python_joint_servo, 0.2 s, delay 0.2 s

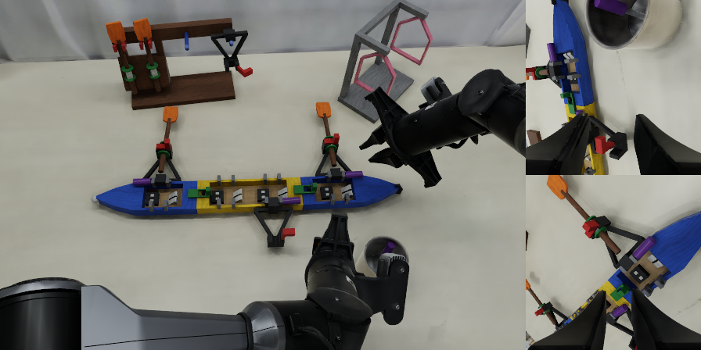R joints 6 98 -65 33 46 32, 377 -189 148, 30 40 -87, -66 -57 -49, 20. L joints -77 115 -76 49 49 -10, 207 -105 115, 62 -15 -77, -76 14 -63, 39. Camera -12 7 713, 52 -2 -85, -2 -100 2
right.servo_j([0.103, 1.717, -1.133, 0.581, 0.800, 0.558])
right.gripper.move(0.020)
left.servo_j([-1.342, 2.013, -1.331, 0.861, 0.850, -0.183])
left.gripper.move(0.039)

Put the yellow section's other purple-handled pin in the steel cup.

right.servo_j([0.178, 1.829, -1.172, 0.690, 0.843, 0.839])
right.gripper.move(0.019)
left.servo_j([-1.354, 1.977, -1.220, 0.938, 0.880, 0.053])
left.gripper.move(0.040)
